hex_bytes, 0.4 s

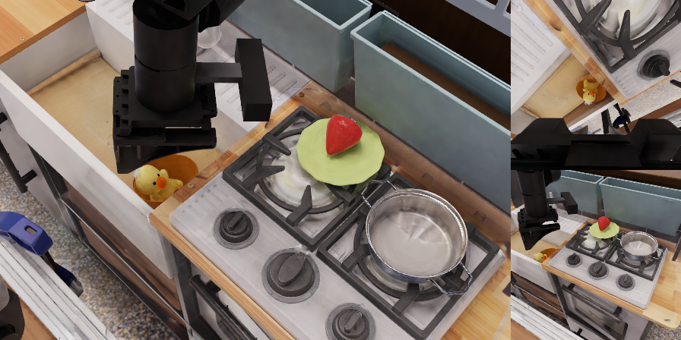R -143 560 401, -12 99 -7, 11 -5 -99, 41. Camera 598, 0 83 56, 100 0 0

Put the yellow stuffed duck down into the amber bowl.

7FF80180580B8037FE700
